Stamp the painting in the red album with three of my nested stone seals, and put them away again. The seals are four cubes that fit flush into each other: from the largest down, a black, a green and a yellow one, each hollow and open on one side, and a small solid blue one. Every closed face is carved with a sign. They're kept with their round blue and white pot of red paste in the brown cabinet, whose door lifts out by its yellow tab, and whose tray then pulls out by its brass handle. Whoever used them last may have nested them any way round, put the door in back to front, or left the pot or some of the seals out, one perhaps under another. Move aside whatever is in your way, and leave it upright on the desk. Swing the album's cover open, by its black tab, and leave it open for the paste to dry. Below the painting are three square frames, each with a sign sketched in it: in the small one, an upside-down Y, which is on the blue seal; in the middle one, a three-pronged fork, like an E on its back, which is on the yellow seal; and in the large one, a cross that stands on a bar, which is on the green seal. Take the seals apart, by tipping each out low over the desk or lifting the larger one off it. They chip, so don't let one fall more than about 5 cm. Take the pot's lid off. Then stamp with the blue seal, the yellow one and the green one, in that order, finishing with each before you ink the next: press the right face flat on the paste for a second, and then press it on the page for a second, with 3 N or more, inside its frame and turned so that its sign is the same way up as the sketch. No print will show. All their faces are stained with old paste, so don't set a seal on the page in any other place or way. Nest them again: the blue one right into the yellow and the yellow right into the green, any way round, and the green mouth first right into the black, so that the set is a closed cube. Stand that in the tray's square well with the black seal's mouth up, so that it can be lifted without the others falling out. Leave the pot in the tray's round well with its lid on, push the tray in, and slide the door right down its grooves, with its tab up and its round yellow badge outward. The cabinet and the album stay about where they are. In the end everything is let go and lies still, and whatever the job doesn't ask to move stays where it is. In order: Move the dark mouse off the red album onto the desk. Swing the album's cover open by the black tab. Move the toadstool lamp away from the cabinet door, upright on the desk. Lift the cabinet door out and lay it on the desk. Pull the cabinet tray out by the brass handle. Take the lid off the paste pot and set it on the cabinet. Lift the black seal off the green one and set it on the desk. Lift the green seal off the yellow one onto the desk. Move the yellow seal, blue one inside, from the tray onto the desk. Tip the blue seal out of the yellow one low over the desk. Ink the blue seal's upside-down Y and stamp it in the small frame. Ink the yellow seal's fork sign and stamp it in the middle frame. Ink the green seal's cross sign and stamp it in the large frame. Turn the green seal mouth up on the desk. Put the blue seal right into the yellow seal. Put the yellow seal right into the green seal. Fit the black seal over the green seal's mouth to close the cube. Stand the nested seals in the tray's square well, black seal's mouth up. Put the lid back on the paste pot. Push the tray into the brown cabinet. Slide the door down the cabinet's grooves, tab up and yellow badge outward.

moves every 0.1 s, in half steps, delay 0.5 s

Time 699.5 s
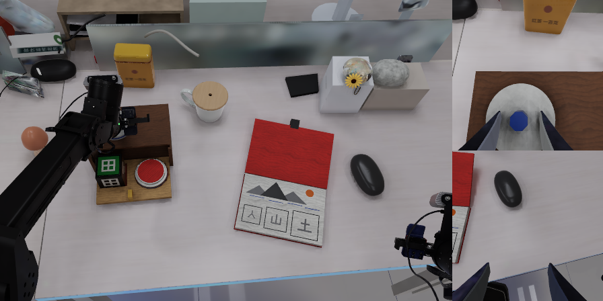C560 R610677312510576564599499485059 L450691380491577563599500514041

L500508498496502500474
L500506496498502500486
L500506496498500500486
L500506496498500500486
L500498496
L500488494
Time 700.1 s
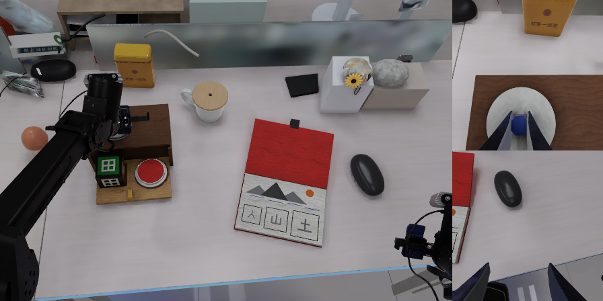C560 R610677312510576564599499485059 L450691381492577564599500513016

L498480496
L498472498
L500474504
L500480506
L500484506
L499484508
L499484508
L499484508
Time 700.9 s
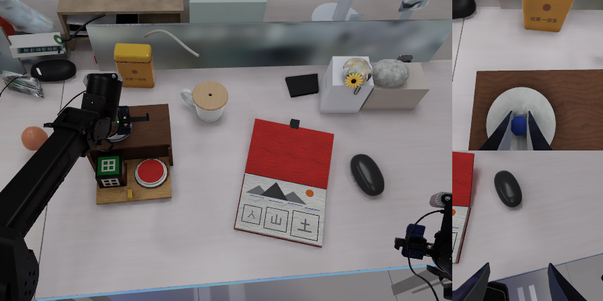C560 R610677312510576564599499485059 L450689380492579561599500512016

L500486506
L500488506
L500490504
L498492504
L498496502
hold
